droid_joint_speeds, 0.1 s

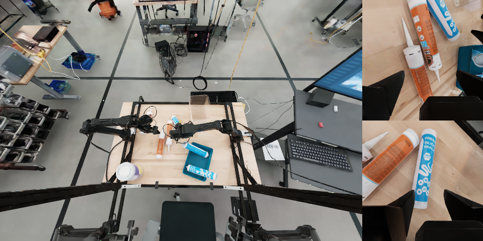R joints 6 127 113 -70 30 50, 46 -2 121, 49 13 -86, 62 -75 24, 42. L joints 11 54 38 -41 8 -65, 15 210 135, -4 -57 -82, -28 -78 56, 79. Camera -296 -1 1031, 42 1 -91, 1 -100 -1

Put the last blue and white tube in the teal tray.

[-0.10, 0.26, 0.13, 0.15, 0.08, 0.27, 0.15, 0.00, 0.00, 0.00, 0.00, 0.00, 0.00, 0.00]
